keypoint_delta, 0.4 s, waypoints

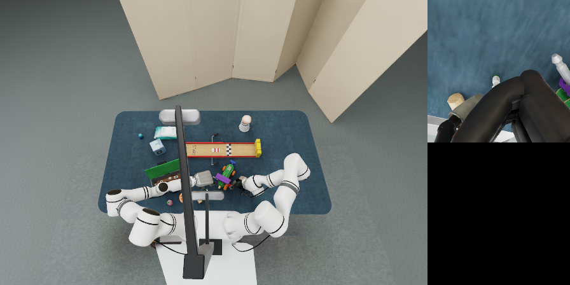R 81 1216 270, -91 42 -2, 34 76 56, 22, tips -17 97 116, -34 121 143, -32 80 87, -42 81 67, -56 83 55. L -64 1199 270, 10 97 -24, 94 -1 35, 32, tips -3 93 121, 13 127 145, 18 80 84, 35 78 77, 50 82 63. Camera 1260, -2 90 43, 100 2 0

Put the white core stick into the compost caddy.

R500500500506514510494486490t500500500i500500500m500500500 L503537490495499499504499501
